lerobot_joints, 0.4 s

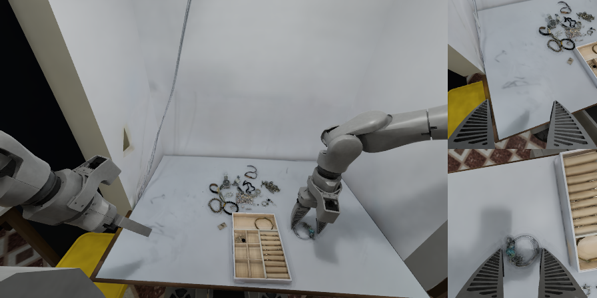R joints 26 -63 -137 -112 -20 29 55, 149 -263 22, 0 0 -100, 18 98 0, 75. L joints 154 75 -73 -143 -132 65 48, 62 274 145, 38 -14 -91, -35 -94 0, 119. Base. Camera -236 23 577, 85 0 -53, 1 -100 2
{"right_j1.pos": 25.6, "right_j2.pos": -62.8, "right_j3.pos": -136.5, "right_j4.pos": -111.9, "right_j5.pos": -20.3, "right_j6.pos": 28.6, "right_j7.pos": 55.4, "right_grip.pos": 62, "left_j1.pos": 153.7, "left_j2.pos": 75.1, "left_j3.pos": -73.5, "left_j4.pos": -143.3, "left_j5.pos": -132.2, "left_j6.pos": 64.9, "left_j7.pos": 47.6, "left_grip.pos": 99, "forward.pos": 0.0, "left.pos": 0.0, "turn_left.pos": 0.0}

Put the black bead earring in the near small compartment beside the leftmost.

{"right_j1.pos": 29.5, "right_j2.pos": -61.8, "right_j3.pos": -135.2, "right_j4.pos": -111.2, "right_j5.pos": -15.7, "right_j6.pos": 32.0, "right_j7.pos": 58.7, "right_grip.pos": 52, "left_j1.pos": 153.7, "left_j2.pos": 75.1, "left_j3.pos": -73.5, "left_j4.pos": -143.3, "left_j5.pos": -132.2, "left_j6.pos": 64.9, "left_j7.pos": 47.6, "left_grip.pos": 99, "forward.pos": -0.2, "left.pos": -0.1, "turn_left.pos": 0.0}
